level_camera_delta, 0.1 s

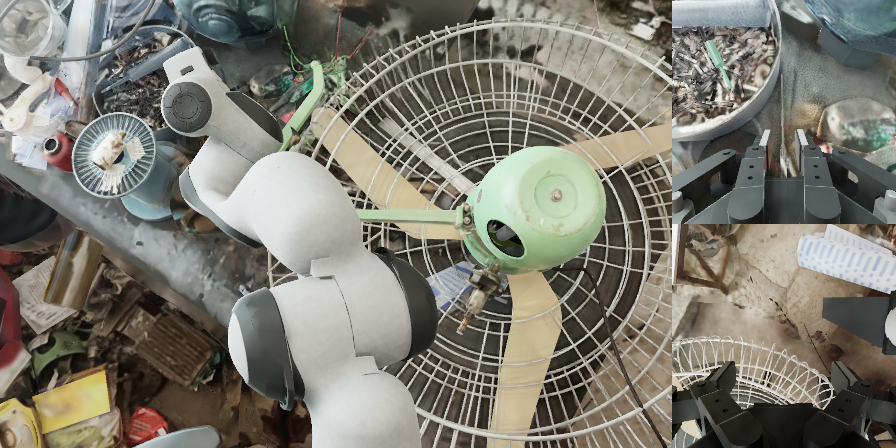R 540 822 51, 1 100 1, -4 1 -100, 85. L -381 1072 481, -17 90 41, 92 -1 40, 22. Camera 1140, -15 96 22, 99 15 0

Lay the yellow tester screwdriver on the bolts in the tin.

R500500500 L498506503500500501494
